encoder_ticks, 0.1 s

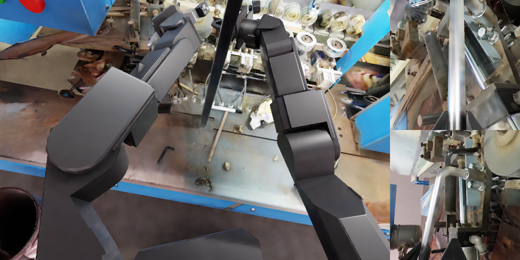R joints -75 6 13 -30 -84 -17 53, 769 -114 351, 66 70 -28, -4 -34 -94, 0. L joints 92 1 -93 36 41 0 -56, 759 40 355, 84 19 -50, -36 -49 -79, 14. Camera 230 88 766, 42 -16 -89, -18 -98 9
1191,2120,2192,1703,1098,1858,2650,0,3097,2060,995,2460,2511,2046,1413,14

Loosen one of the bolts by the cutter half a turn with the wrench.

1191,2120,2192,1703,1098,1858,2650,0,3107,2041,1004,2469,2523,2020,1436,0
